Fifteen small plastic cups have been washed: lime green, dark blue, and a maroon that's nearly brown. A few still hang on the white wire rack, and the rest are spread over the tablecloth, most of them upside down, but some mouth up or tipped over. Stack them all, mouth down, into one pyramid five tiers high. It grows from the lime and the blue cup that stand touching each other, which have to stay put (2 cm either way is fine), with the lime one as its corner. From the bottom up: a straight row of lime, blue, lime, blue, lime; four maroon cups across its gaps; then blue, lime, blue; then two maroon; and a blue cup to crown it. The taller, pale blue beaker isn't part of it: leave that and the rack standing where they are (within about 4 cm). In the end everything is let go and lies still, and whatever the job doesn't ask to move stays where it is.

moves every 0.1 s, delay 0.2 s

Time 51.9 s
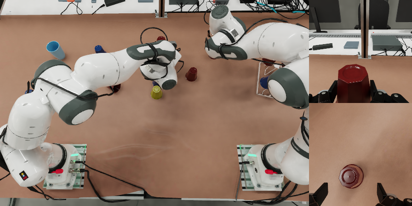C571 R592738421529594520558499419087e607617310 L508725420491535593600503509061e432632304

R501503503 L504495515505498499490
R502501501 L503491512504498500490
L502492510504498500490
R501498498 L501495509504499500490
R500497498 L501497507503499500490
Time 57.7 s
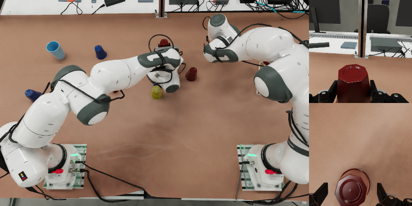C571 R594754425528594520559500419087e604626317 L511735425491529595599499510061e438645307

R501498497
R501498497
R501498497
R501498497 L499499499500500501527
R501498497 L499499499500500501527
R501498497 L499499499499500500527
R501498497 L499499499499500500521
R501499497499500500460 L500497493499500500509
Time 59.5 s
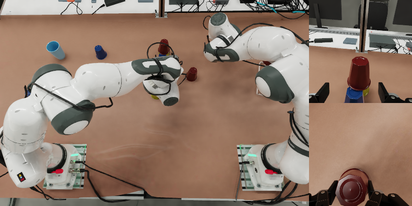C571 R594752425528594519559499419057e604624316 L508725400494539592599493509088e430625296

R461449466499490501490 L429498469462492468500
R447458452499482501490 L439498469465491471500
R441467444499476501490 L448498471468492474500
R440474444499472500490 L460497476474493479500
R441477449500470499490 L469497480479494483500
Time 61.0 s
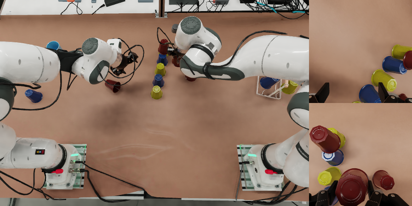C571 R528717391500596529600502493057e606608294 L465729382531591527574459553088e388601293

R451537526504492497490 L450495490469489486500
R468537524504496498490 L448494492465488485500
R480525522504498498490 L449496494463488484500
R487513520504499499490 L450500496461487484500
R489504518504499499490 L455512499467488486500
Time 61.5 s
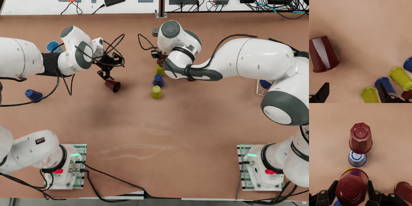C571 R510725394497595530600501509057e596617300 L447732373542591494563476574088e380601292

R491501517504499500490 L460524502471489488500
R492503516504500499490 L473529506481492492500
R493504515504500499490 L484528508488495496500
R494505515504500499490 L494517511494497499500
R494505512 L497507512497498501500
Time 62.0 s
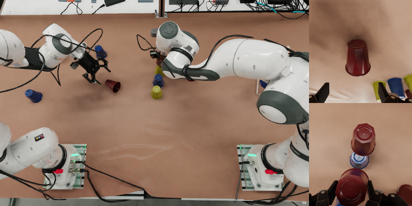C571 R509726395496595531599500510057e594619301 L430738367556576467553497584088e368606303

R495503508 L496500514499498502500
R497501504 L495498514500498503500
R499498501 L494498513500498503500
R500497499 L494499511500498503500
R501497498 L495499510500498503500
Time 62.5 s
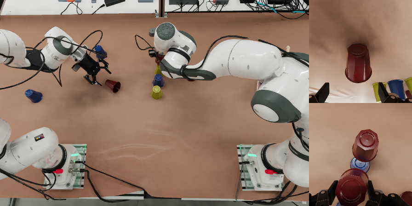C571 R507727399497594533599499511057e592622303 L430741367558573465553499585088e365610308

R502498498 L496500506
R502498497 L498501503
R502499497
R502499497
R502499497
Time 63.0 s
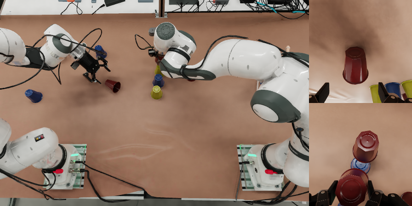C571 R507727399497594534599500510057e592623303 L429741370557575466551500586088e365610308

R502499498
R503499498
R503503501 L502506498
R504507504 L503512497
R504515508 L508528494
R504523511 L512543492
R502525511 L514549492
R500526510 L514549491
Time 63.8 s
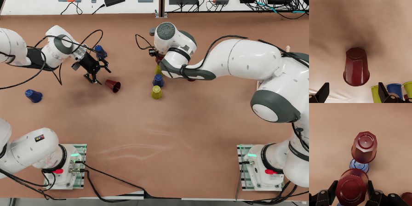C571 R508728400498594534600499510057e592623303 L430744369557575465552501586088e365611310

R498520507 L511539494
R497513506 L506528496
R496507505 L502516500
R496505505 L500508502503501499500
R497504505 L499503504504501500500
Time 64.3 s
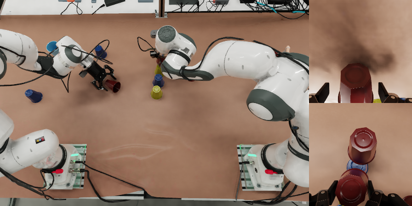C571 R509733401498594534600499510057e591625305 L434757366557574464551503586088e364618318

R497505505 L499502504504501500500
R496504505 L500502504504501499500
R496504503 L500502503504501499500
R496502502 L500502502
R497501500
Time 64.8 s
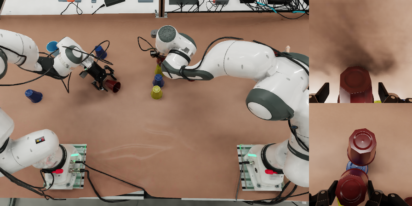C571 R509734402498594534600499509057e591626305 L434759366557574464551502586088e363619319

hold
R500501498 L501501498
R501501498 L501500498
R501501498 L502500498
R501501498 L502499499
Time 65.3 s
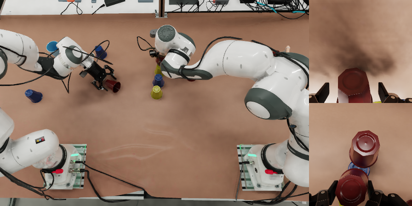C571 R508734403497594534599500510057e590627306 L434759367557575466552500585088e363619319

R501501498 L502499499
R501501498 L502499500
R501501498 L502498500
R501500498 L502498501
R501500498499500500531 L502498501499499500460
R501500498499500500531 L501498501499499500460
R501500498499500500531 L500499501499499500460
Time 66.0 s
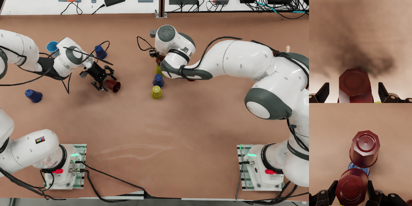C571 R507734403497594534599500510057e590627306 L434760366557575465552500585087e363619319

R501499499499500500522 L500499501500499500460
R501492499500500500510 L500499500500500500460
R501485498 L499499500500500500460
R501465494 L499492500500500500460
R502447489 L499485500
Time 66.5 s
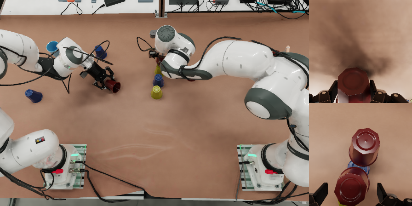C571 R508735403497594533599499511087e591626306 L434759366557575466552500586061e363619319

R521432485499499500500 L505466501501500501490
R540425483498498499500 L509449502503501501490
R567437483496495497500 L524442504514504505490
R587453483495492496500 L536442505525507510490
R600471483493488494500 L543452503535510515490
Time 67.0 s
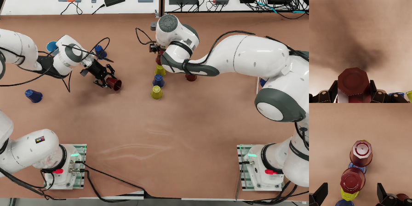C571 R511718402498594533599498512087e596619302 L438753369558574468551497586061e366616315

R604482483491486493500 L544462500541512518490
R603489482490484493500 L540469499543514520490
R599492483490483494500 L537471502542514521490
R596494484490483494500 L529475504536513520490
R596494485490483494500 L524478507531511518490
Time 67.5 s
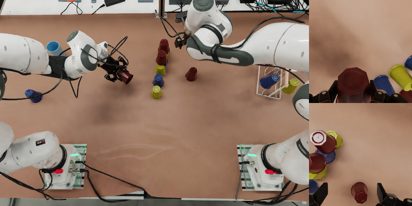C571 R545708402502597523595491529087e613606296 L457737372544590498563470572061e381603299

R595494486490483495500 L517482508524508515490
R595494487491483496500 L512485510520506512490
R595494488491483496495 L510486509517505511490
R594494488490484496495 L511486508516505510490
R592494488490484497495 L514484508516505510490
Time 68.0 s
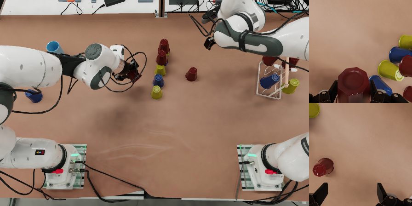C571 R581708401507599510584489552087e625601292 L468732374527593526578463550061e390601290

R591494489490484498500 L517482510516505510490
R590495490490483498500 L522480512518505512490
R590496490490483498500 L524479514521505515490
R590498491490483499500 L532477519527507521490
R590498493490484499500 L542475522532508525490
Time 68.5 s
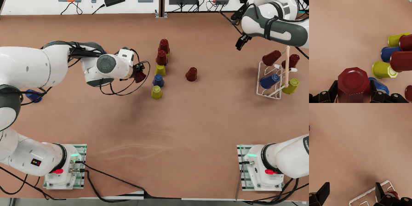C571 R617707400511599498569494572082e632599291 L475729374519589542586464537061e395601289

R590503496491486499500 L552476525535509529490
R590507499491487498500 L559480527536509530490
R579518503493490498500 L562493528532508527490
R569527505495493497500 L564505529527506523490
R546529506497497497500 L548516528519503515490
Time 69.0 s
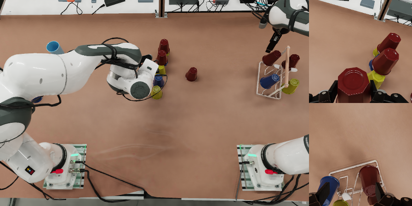C571 R651709397512599488553504585082e638600293 L489721376498570571598486516061e405604287

R528527508499498497500 L534521527513502508490
R514517508500499497500 L519514525508501504490
R507507508 L509502522507500501490
R505500507 L506491519507500500490
R505496507502500498500 L505486517507500500490
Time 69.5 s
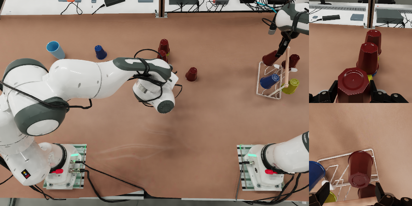C571 R664718397513598483549508587082e639603300 L502729378491558581599501511060e420614294

R505496506 L504487516507501500490
R505497505 L503488515506501500490
R505498504 L503492511505500500490
R505499502 L502496507503500500490
R504500501 L502499503
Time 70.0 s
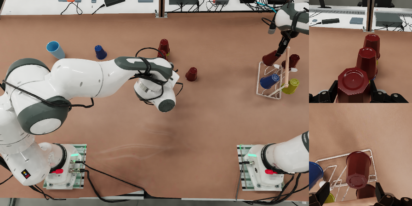C571 R665718398514598484549507587082e639603300 L503727382491555583599501510060e421615295

R503500500 L502502501
L501503500
L501502499
hold
hold
